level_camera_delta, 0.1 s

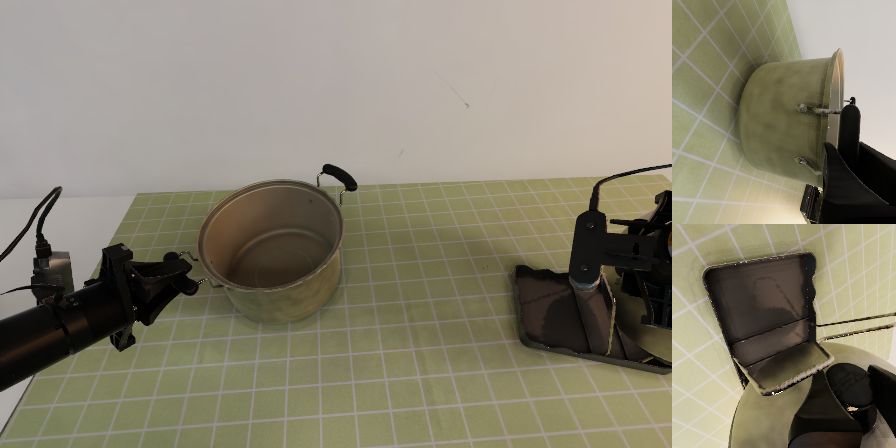R 356 347 221, 31 85 42, 28 -51 82, 36. L -219 340 219, 50 44 75, 33 -90 30, 16. Camera 489, -3 75 66, 100 4 0

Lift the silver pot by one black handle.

R499508500499501501464 L500506500498500502484
